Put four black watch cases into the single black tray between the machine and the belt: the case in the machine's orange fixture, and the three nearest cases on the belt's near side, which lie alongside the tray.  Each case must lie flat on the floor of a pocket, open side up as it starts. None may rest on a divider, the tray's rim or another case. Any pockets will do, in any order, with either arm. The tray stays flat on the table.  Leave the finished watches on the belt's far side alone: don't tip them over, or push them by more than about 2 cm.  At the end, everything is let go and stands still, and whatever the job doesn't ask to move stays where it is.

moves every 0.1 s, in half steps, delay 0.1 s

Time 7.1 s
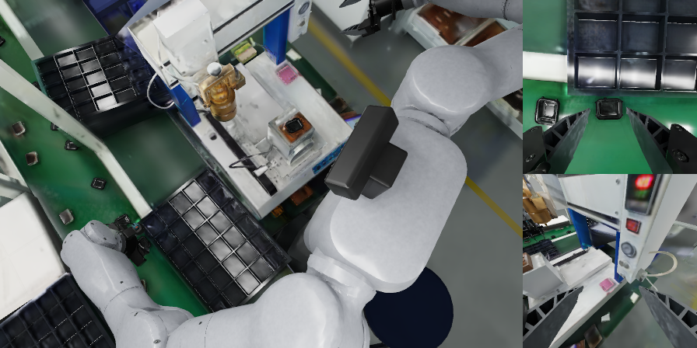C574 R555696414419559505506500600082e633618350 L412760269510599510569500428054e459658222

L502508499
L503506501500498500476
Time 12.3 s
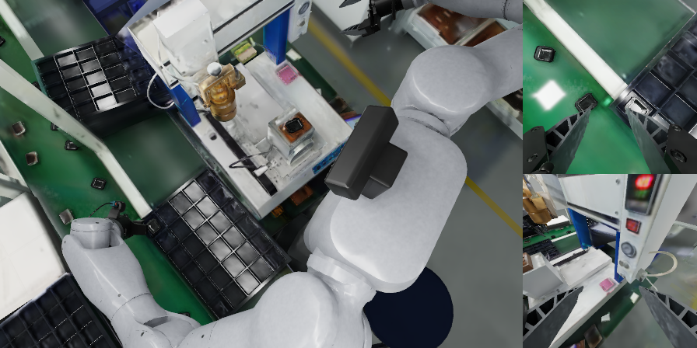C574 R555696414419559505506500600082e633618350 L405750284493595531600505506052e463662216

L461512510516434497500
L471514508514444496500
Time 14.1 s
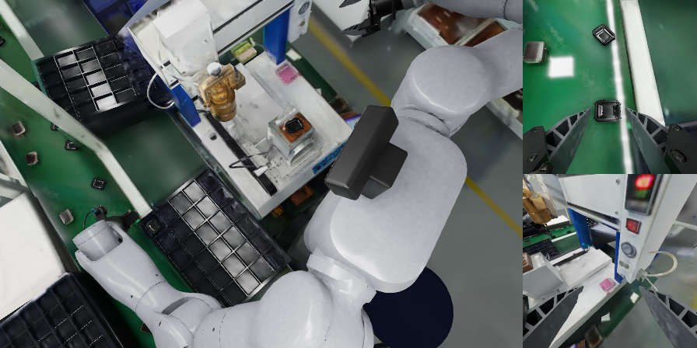C574 R555696414419559505506500600082e633618350 L396759286478591534583499556052e470671224

L496508502
L498504501
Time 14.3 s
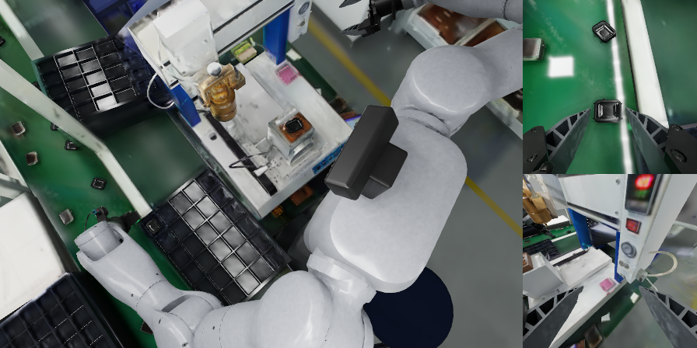C574 R555696414419559505506500600082e633618350 L396761286478591534583499556052e470671224

L498500501501500502478
L498502501501500502478
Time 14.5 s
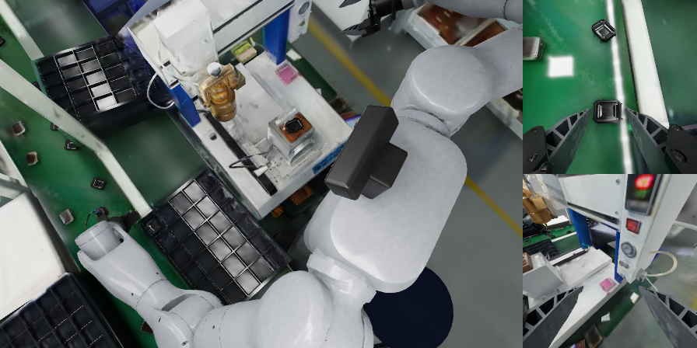C574 R555696414419559505506500600082e633618350 L396761286477591534583500556043e470671225

L500502500500500500487
L499500498500500500490
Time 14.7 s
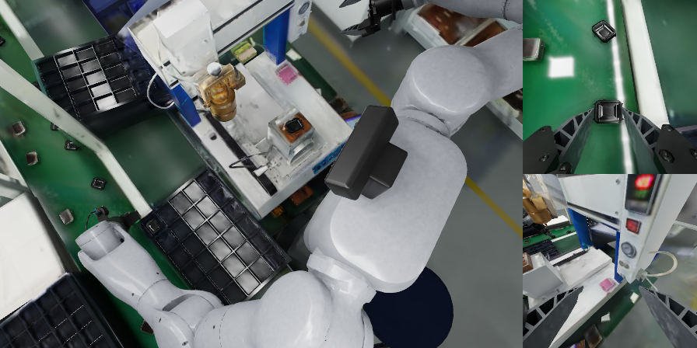C574 R555696414419559505506500600082e633618350 L396761287477591534583500556041e470671225

L499500498500500500490
L499500498500500500490
L499488498
L500474500
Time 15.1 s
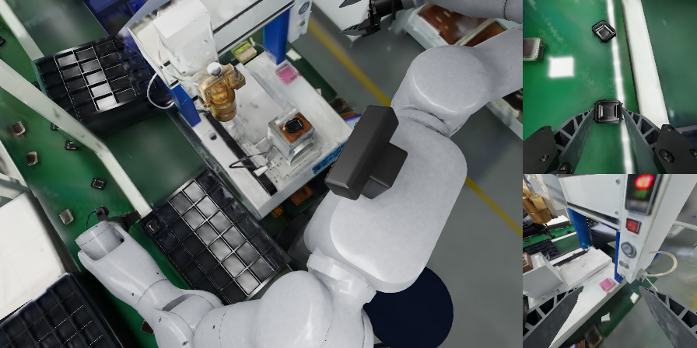C574 R555696414419559505506500600082e633618350 L396760286477591534583500556041e470671224

L499456498500520500490
L502446495500540500490
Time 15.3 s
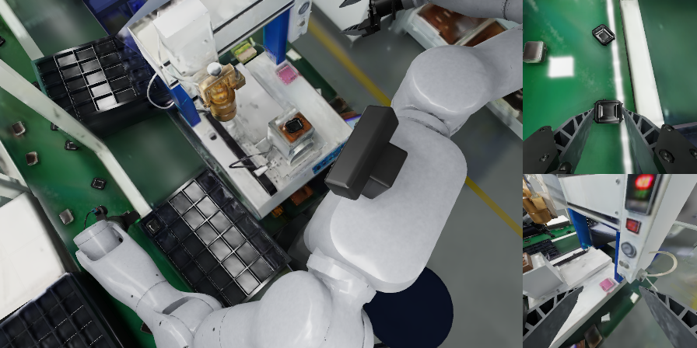C574 R555696414419559505506500600082e633618350 L398757287481591536586498551041e469669222

L517452480497556503490
L542466471498566505490
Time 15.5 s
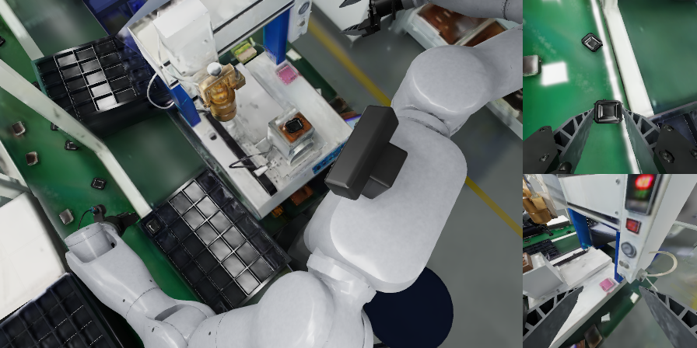C574 R555696414419559505506500600082e633618350 L399751286487591539594499533041e466666218

L560486461499570503490
L563496458498572501490
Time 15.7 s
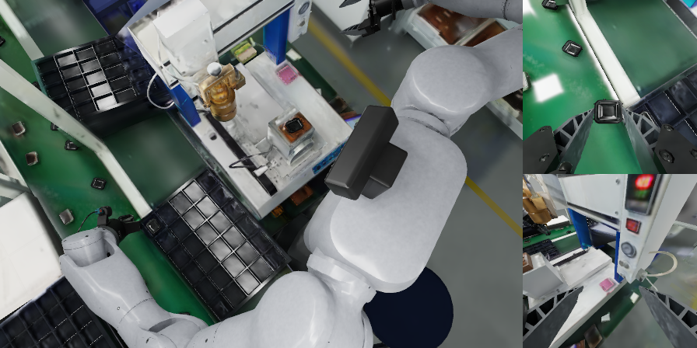C574 R555696414419559505506500600082e633618350 L406749283497591542600500508041e465662213

L563500460496570502490
L562498463498570501490
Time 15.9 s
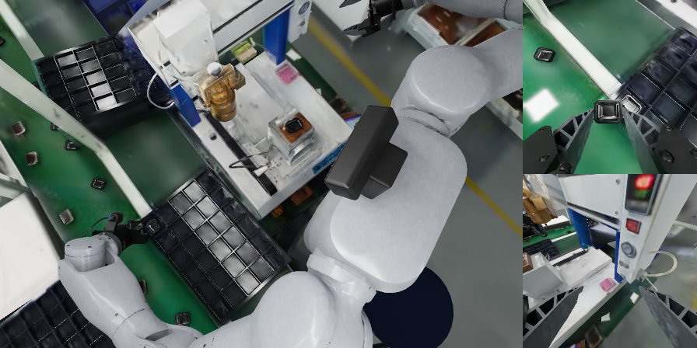C574 R555696414419559505506500600082e633618350 L415750279511591540597500474041e464659210

L564500466498570501490
L561504465498568501490
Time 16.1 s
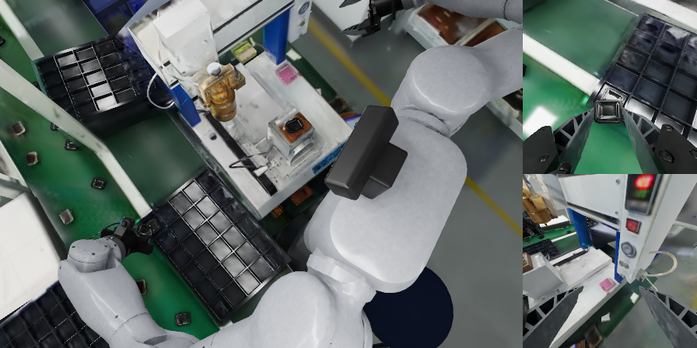C574 R555696414419559505506500600082e633618350 L420750276518591537590500456041e463658209

L554506473500558500490
L542510476498546501490
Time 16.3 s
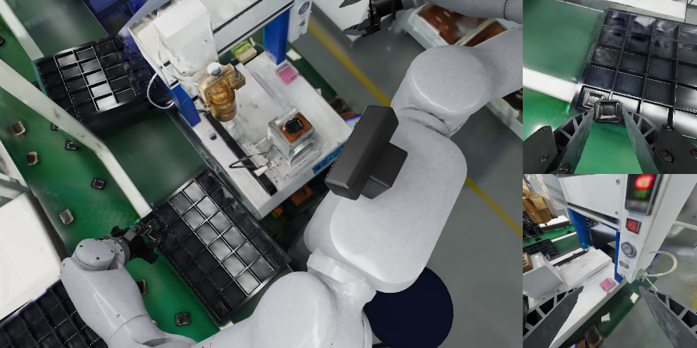C574 R555696414419559505506500600082e633618350 L426750273526591532578500437041e463657208

L528508484498532501490
L518504490500520500490
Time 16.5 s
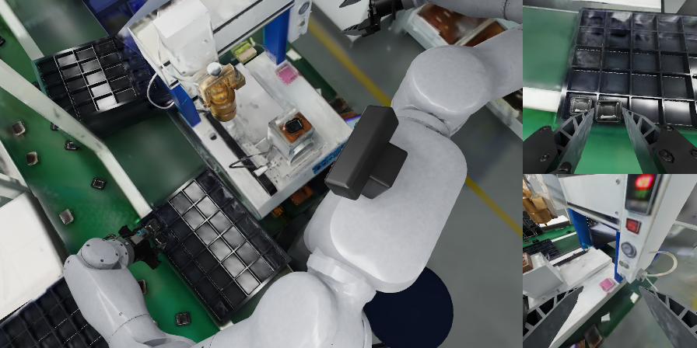C574 R555696414419559505506500600082e633618350 L430752271530591528568500427041e463657208

L506500498500510500490
hold
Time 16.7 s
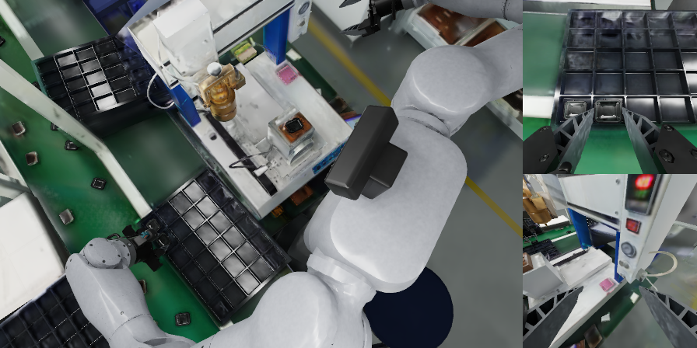C574 R555696414419559505506500600082e633618350 L430752271531591527567500425041e463657208

hold
hold
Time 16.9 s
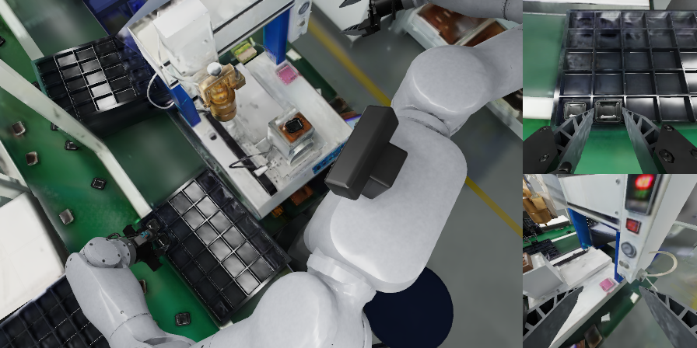C574 R555696414419559505506500600082e633618350 L430752271531591527566500425041e463657209

hold
L500508500
L500516500
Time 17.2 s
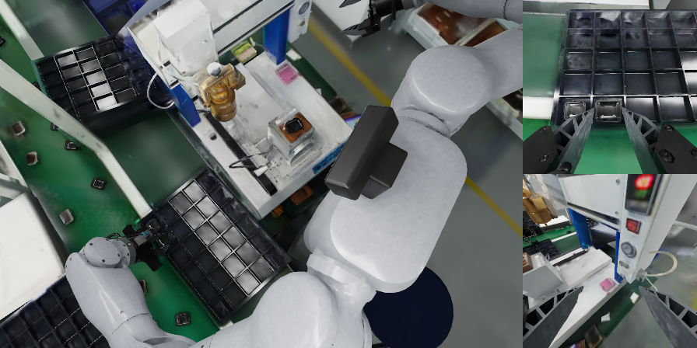C574 R555696414419559505506500600082e633618350 L430752271531591527566500425041e463657209

L500522500
L502526499
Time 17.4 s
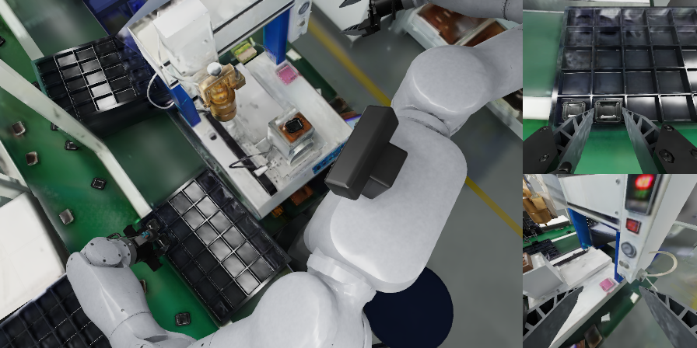C574 R555696414419559505506500600082e633618350 L430755271531591527566500425041e463658210

L503524501
L503520501
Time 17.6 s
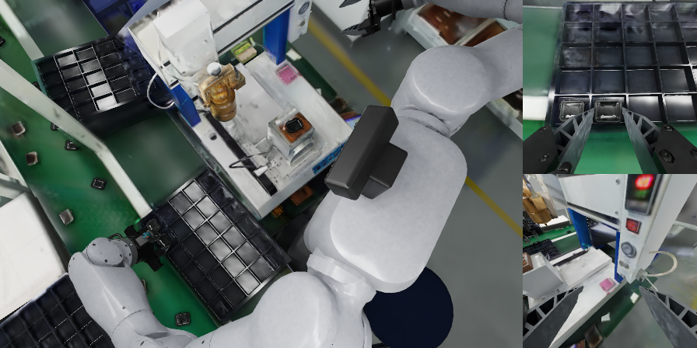C574 R555696414419559505506500600082e633618350 L430756271531591527566500425041e463659211

L502512499
L502506499
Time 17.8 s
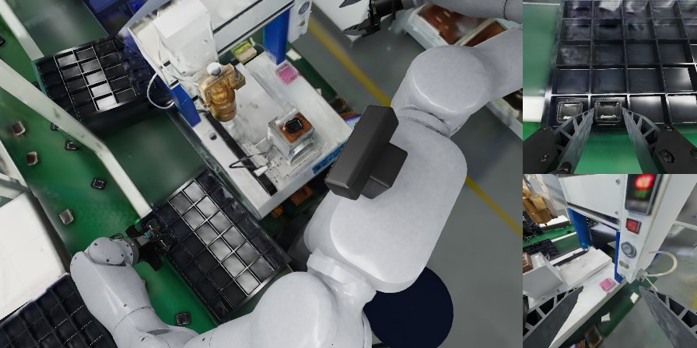C574 R555696414419559505506500600082e633618350 L430757271531591527566500425041e463659212

L502504499500500500514
L502504499
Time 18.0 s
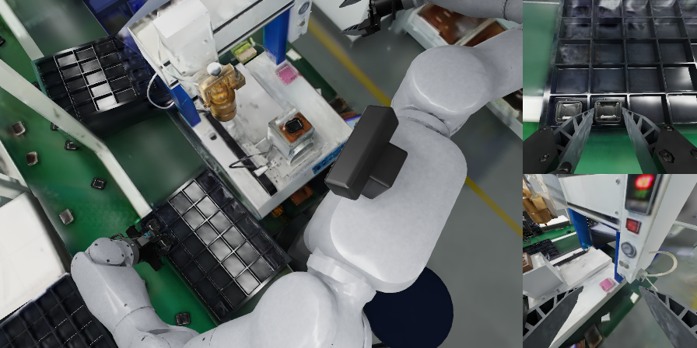C574 R555696414419559505506500600082e633618350 L430758271531591527566500425048e463659212

L502504499
L502504499500500500493
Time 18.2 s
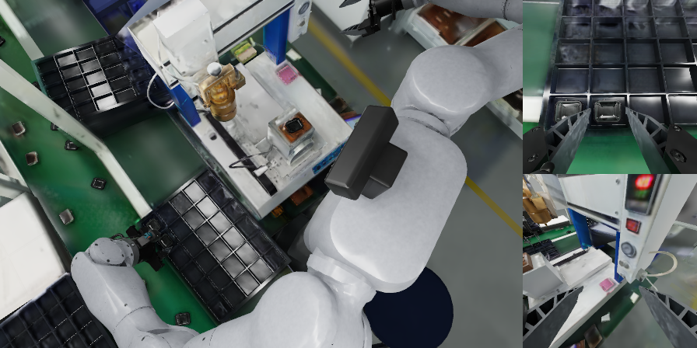C574 R555696414419559505506500600082e633618350 L430758271531591527566500425051e463659212

L502504499500500500493
L502502499500500500495
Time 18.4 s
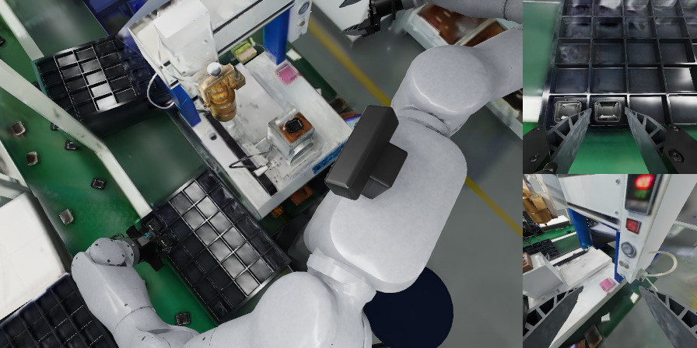C574 R555696414419559505506500600082e633618350 L430758271531591527566500425046e463660212

hold
hold
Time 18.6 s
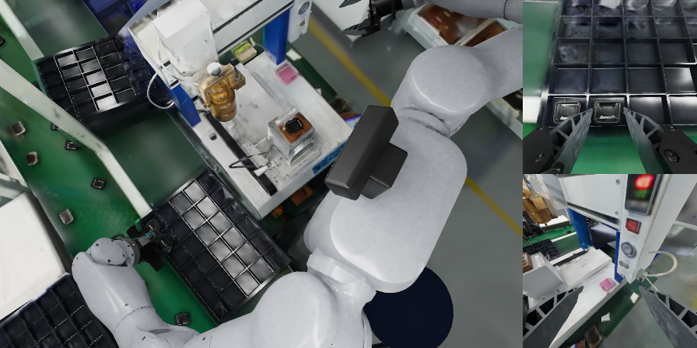C574 R555696414419559505506500600082e633618350 L430758271531591527566500425045e463659212

L498486501
L498474501
L503456477500482500500
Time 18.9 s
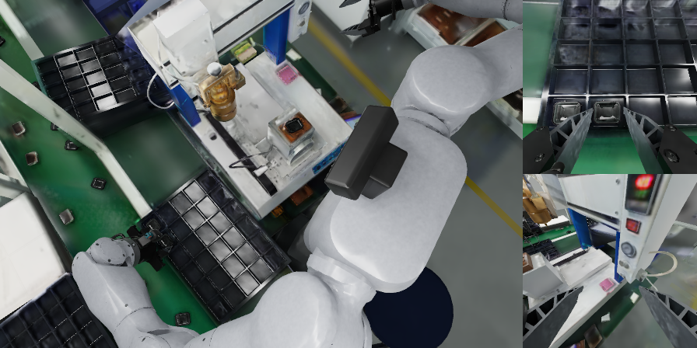C574 R555696414419559505506500600082e633618350 L431756271531591526566500425045e463658210

L508444453501464502500
L522468404498452501508
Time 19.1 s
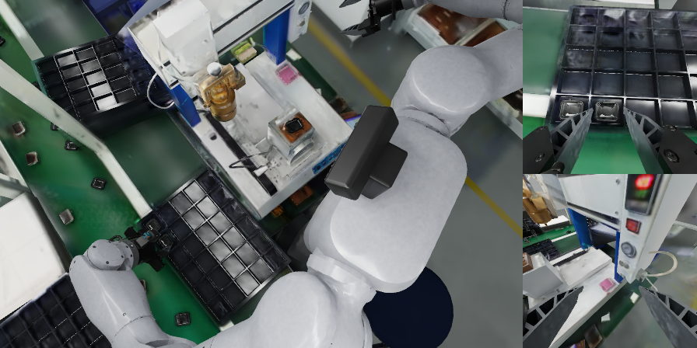C574 R555696414419559505506500600082e633618350 L431750267527591531575500434045e465655202

L532494377500446500508
L540508359497444499505
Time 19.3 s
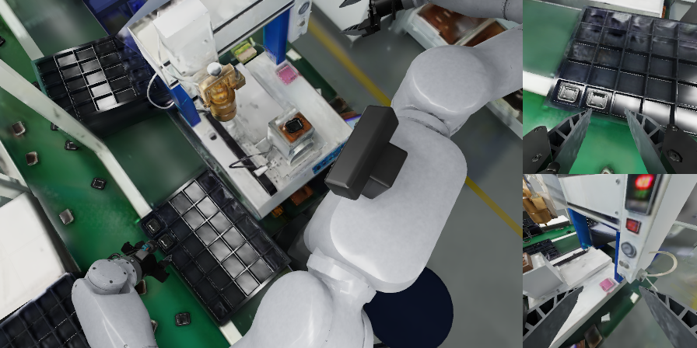C574 R555696414419559505506500600082e633618350 L434749257519591537587502451052e470649190

L542506358495442498500
L541504363495444498500
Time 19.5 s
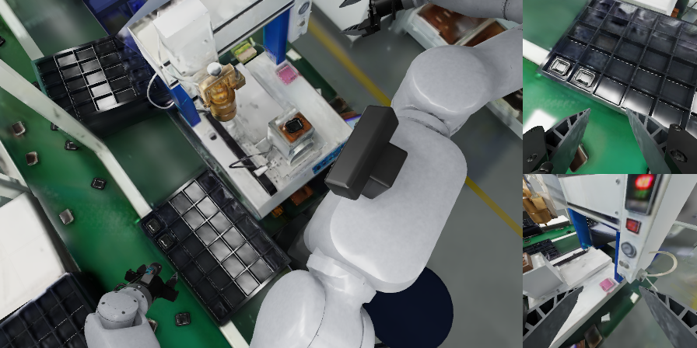C574 R555696414419559505506500600082e633618350 L438750241509591541597501477052e476638179

L543506362495446498500
L539514381497454497500
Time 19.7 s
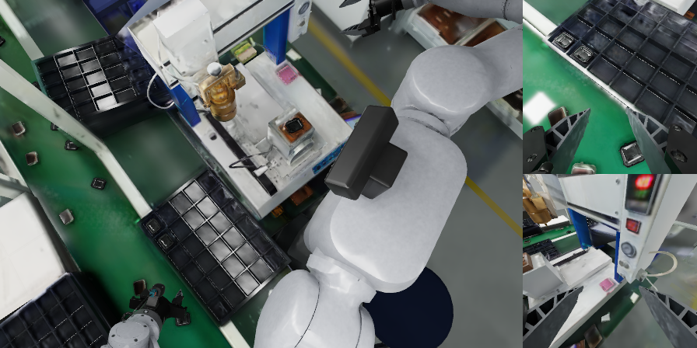C574 R555696414419559505506500600082e633618350 L440750231502591542600502492052e478632175

L536520400497462497500
L525516435497474497500
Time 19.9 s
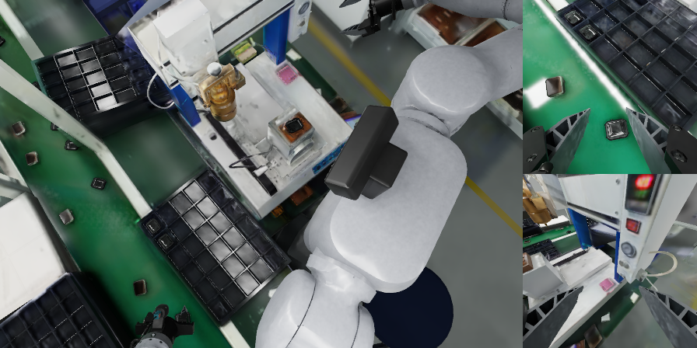C574 R555696414419559505506500600082e633618350 L444752220496591541600500509052e479626173

L517514458497486497500
L504506483500494500500
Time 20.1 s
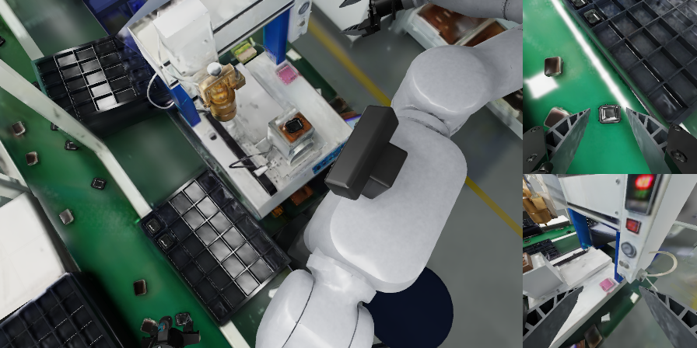C574 R555696414419559505506500600082e633618350 L445753217495591541599500512052e480625173

L503502492
hold
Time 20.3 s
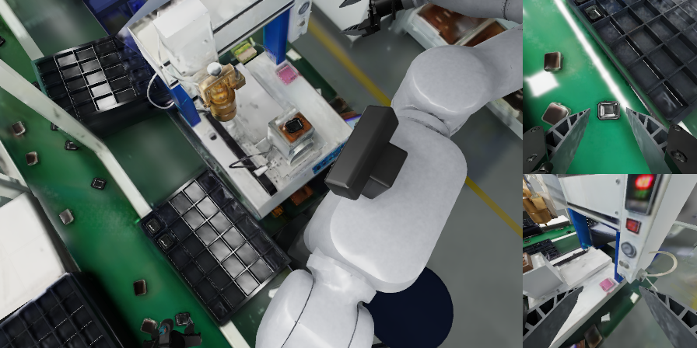C574 R555696414419559505506500600082e633618350 L445754216495591541599500513052e480625173

hold
hold
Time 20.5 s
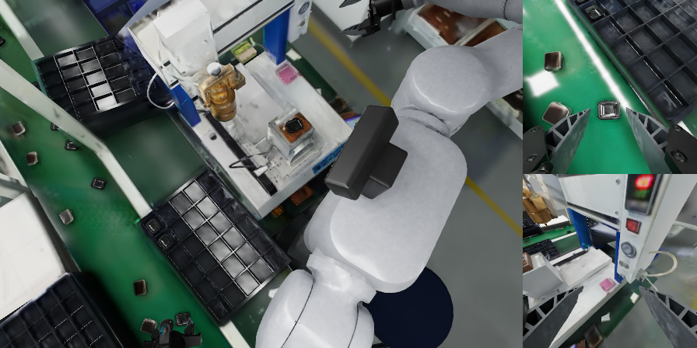C574 R555696414419559505506500600082e633618350 L445754216495591541599500513052e480625173

L500508500
L500518500500496500500
L503528501
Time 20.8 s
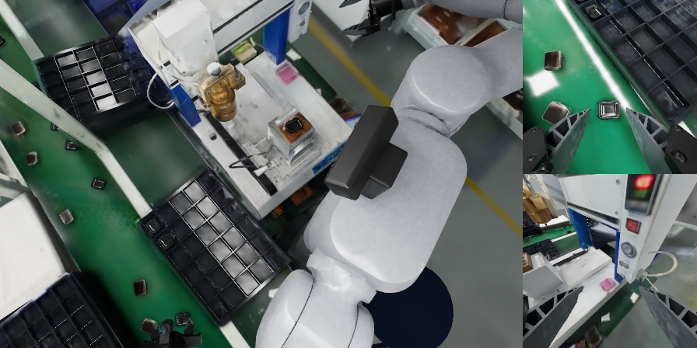C574 R555696414419559505506500600082e633618350 L445755216494591541599500514052e480626173

L504532500
L503526501
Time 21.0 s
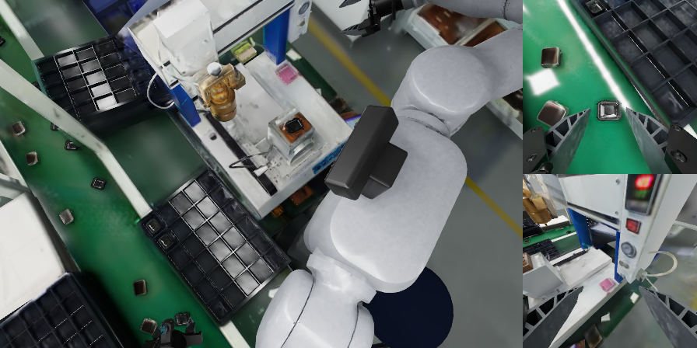C574 R555696414419559505506500600082e633618350 L446758216494591540599500515052e480629173

L501518502
L501512502
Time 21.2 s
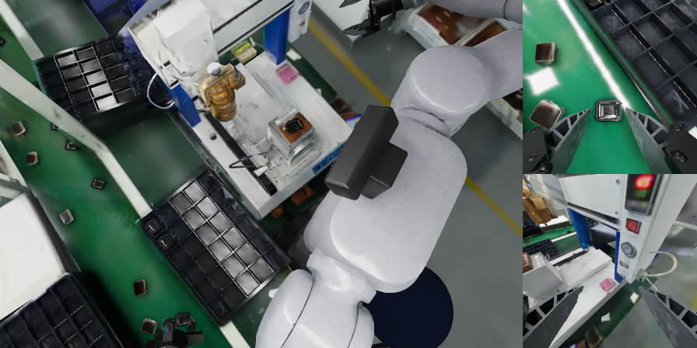C574 R555696414419559505506500600082e633618350 L446760216494591540599500515052e480631174

L501506502
L501502502500500500477
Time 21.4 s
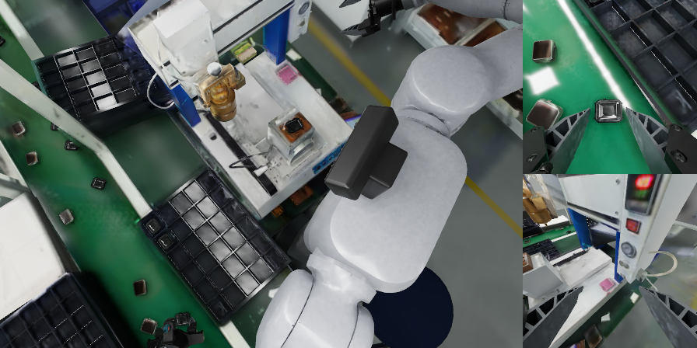C574 R555696414419559505506500600082e633618350 L446761216494591540599500515052e480631174

L501502502500500500477
L501502502500500500488
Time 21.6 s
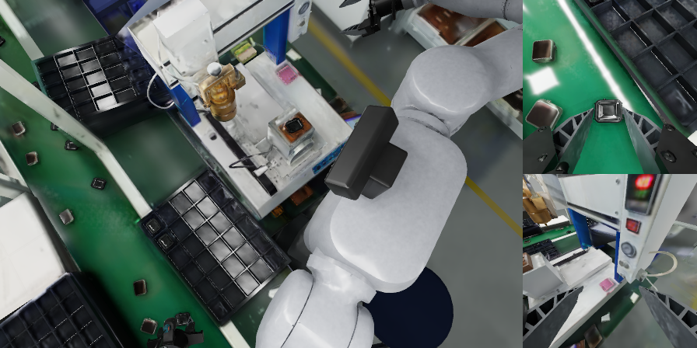C574 R555696414419559505506500600082e633618350 L446761216494591540599500515041e480632174

L501502502500500500490
L500502500500500500490
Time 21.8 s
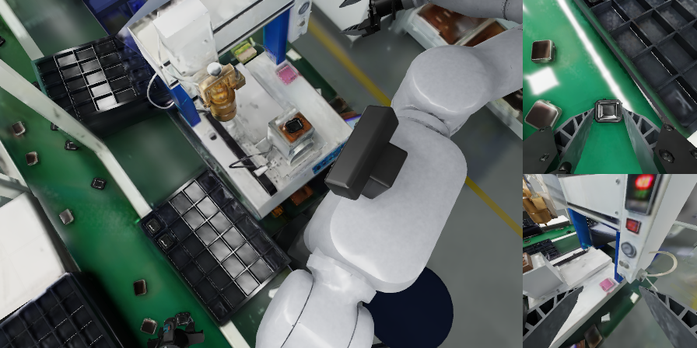C574 R555696414419559505506500600082e633618350 L446761216494591540599500515041e480631174

L500502500500500500490
L500486500
L500472500
L501454502500522500490
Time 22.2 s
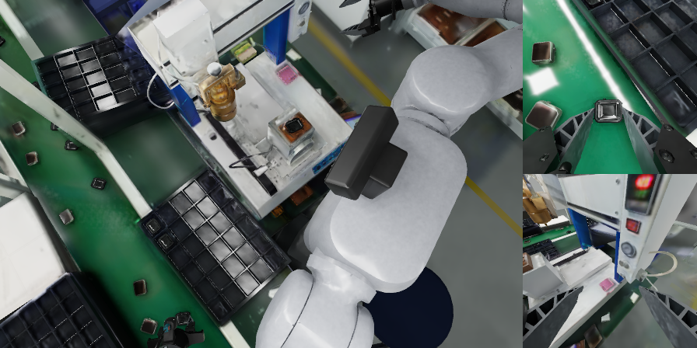C574 R555696414419559505506500600082e633618350 L447757216496591541599499511041e480628173

L502444506500546500490
L512452532501562502490
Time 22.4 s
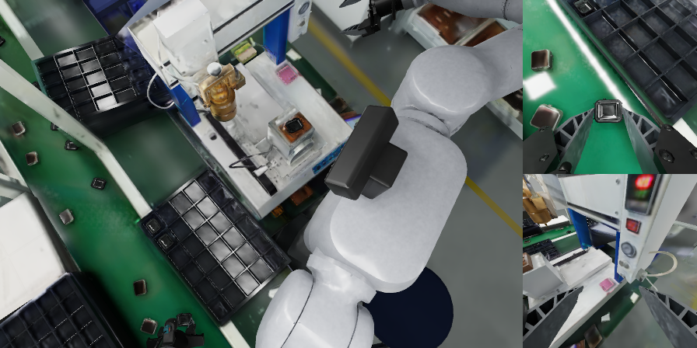C574 R555696414419559505506500600082e633618350 L448753217502591541600499498041e480626173

L527468554501570502490
L539486570503572501490
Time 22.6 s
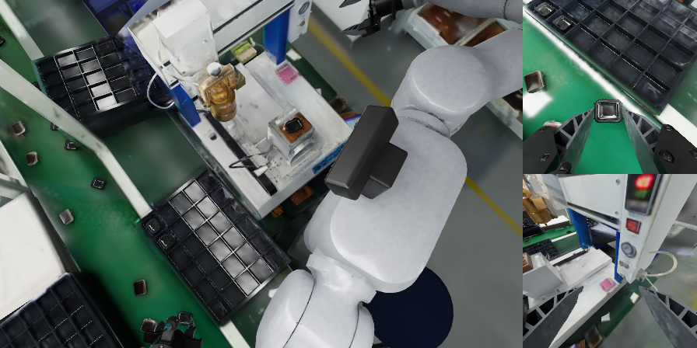C574 R555696414419559505506500600082e633618350 L452750222515592536594499465041e479627174

L538496575503572503490
L535504568504562500490
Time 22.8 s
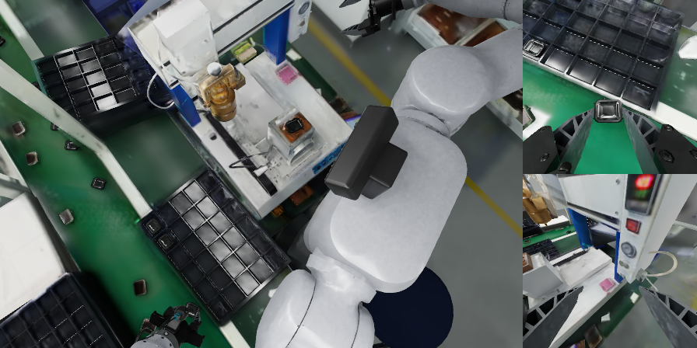C574 R555696414419559505506500600082e633618350 L456750227522592533585499447041e479630174

L528506560504552500490
L517506540503534501490
